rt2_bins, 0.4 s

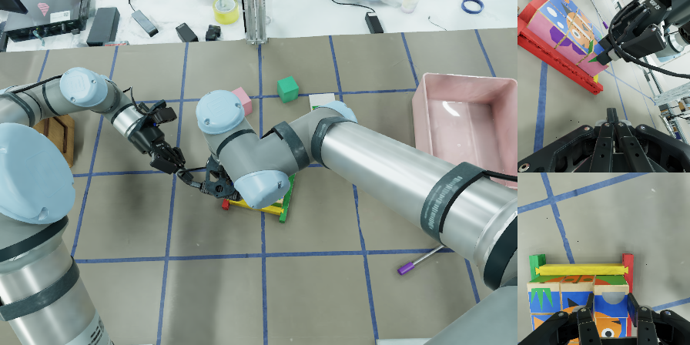R 477 51 72, 0 -1 -100, 26 97 -1, 45. L 500 182 71, -64 -68 -36, -62 17 77, 1. Camera 177 -20 801, 41 3 -91, -2 -100 -4

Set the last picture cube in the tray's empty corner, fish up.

0 128 128 127 128 128 128 239 128 128 128 128 128 128 254
